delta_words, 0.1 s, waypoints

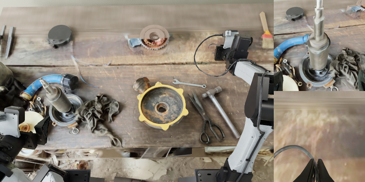R 389 820 582, 2 62 79, 100 -1 -2, 6. L -332 610 179, 14 49 86, 99 -2 -15, 90. Camera 870, -1 92 40, 100 2 0

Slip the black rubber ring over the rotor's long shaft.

R left 6 up 3 away 3 ccw 1 tipleft 1 close 3 L right 1 down 1 ccw 1
